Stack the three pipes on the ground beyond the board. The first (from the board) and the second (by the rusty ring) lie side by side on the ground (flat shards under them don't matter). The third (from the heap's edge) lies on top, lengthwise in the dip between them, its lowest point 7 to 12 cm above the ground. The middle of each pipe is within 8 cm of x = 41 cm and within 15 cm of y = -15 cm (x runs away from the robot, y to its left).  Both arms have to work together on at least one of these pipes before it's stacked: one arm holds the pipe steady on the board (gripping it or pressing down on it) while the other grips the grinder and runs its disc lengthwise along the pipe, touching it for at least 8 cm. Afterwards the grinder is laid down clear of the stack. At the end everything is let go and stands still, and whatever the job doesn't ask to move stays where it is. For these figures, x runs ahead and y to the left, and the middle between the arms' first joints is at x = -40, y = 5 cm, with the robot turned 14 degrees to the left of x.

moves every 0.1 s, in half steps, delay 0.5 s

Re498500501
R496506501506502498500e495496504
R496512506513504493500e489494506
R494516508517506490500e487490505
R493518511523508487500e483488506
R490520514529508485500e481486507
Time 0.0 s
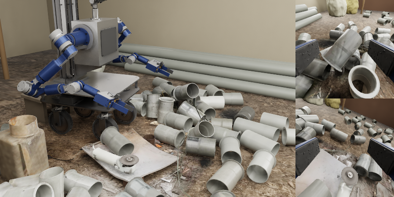C520 R477651610588535468476475406086e338635646 L542651797587536467466498406086e408636848

R487524517533508484500e477482508
R482528521536510483500e476480509
R477530525540510481500e474476509
R474530528541510479500e472474510
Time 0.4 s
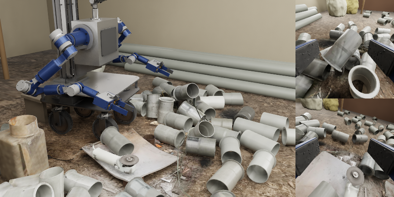C520 R477652611589532469471487405086e336634647 L542651797587536467466498406086e408636848

R468530530545510478500e472474510
R462530537546510479500e471470508
R457528539550510478500e472470510
R452526543551510477500e471466508
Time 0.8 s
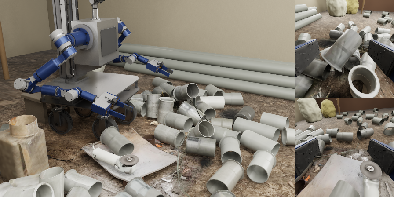C520 R474657615591528471465517408086e331630648 L542651797587536467466498406086e408636848

R447522547546508479500e474466509
R443518548550508480500e474466509
R438516547550506480500e475466507
R438510547548506481500e477466506
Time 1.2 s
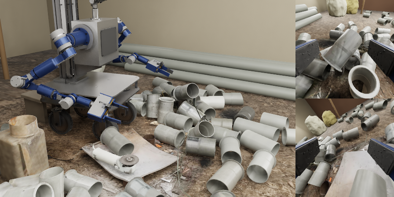C520 R467663622594522472465555424086e326624650 L542651797587536467466498406086e408636848

R438506547545506482500e480468505
R440500547543506483500e482470504
R441496544541504483500e482470504
R445494541535504485500e485472505
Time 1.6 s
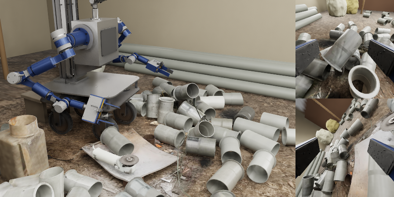C520 R455667632595516474473584454086e320617651 L542651797587536467466498406086e408636848

R451492535532502489500e487476505
R458492530528502490500e490478501
R464494525521502493500e492484501
R474496518515502495500e494488502
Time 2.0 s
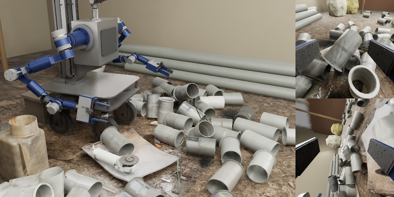C520 R444668641596512474483597483086e316611652 L542651797587536467466498406086e408636848

R486496509508500497500e497494503
R495498504e499496503
hold
hold
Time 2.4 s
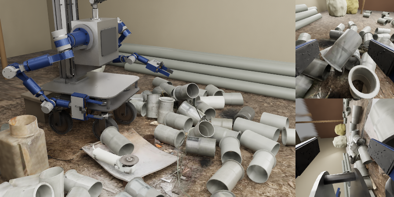C520 R432666649596508475494599510086e313605652 L542651797587536467466498406086e408636848

hold
hold
R502512506500498500500e504506505
R507540513497490503500e510520509
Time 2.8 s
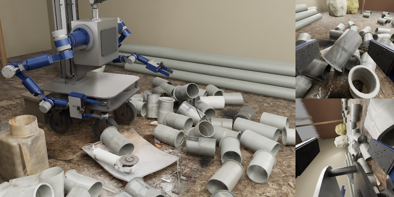C520 R430666651597508475496599516086e312604653 L542651797587536467466498406086e408636848

R511574513493482509500e517534511
R510600509490478514500e523544511
R504608501491480516500e527544511
R500600494493486517500e525540510
R499566490496494512500e517524507
R499524498e507510502
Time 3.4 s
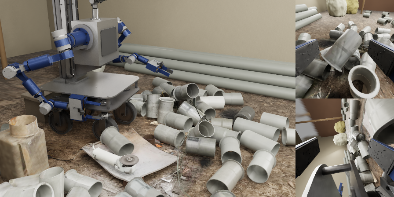C520 R430672653598509481493599514086e314607653 L542651797587536467466498406086e408636848

R500504500
hold
hold
hold
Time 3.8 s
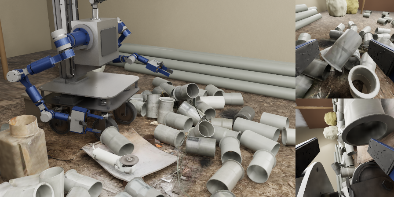C520 R431693653598520492481598507086e318614655 L542651797587536467466498406086e408636848

R523504494e510514486
R577508485499500498500e533542456
R611510484e552558437
R591506489500498500500e545546448
R538502495e519518476
R506500500
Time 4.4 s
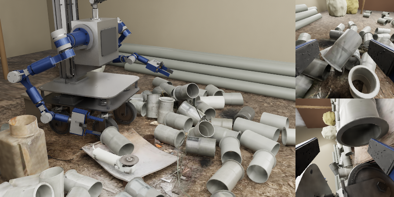C520 R432695652597521492479598507086e320617654 L542651797587536467466498406086e408636848

hold
hold
hold
R500500500500500500460
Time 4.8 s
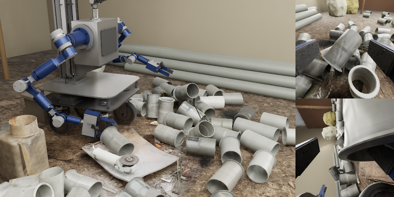C520 R450696649598520492480598507086e328625646 L542651797587536467466498406086e408636848

R500500500500500500460
R500500500500500500460
R500500500500500500460
R500500500500500500466
R500500500500500500481
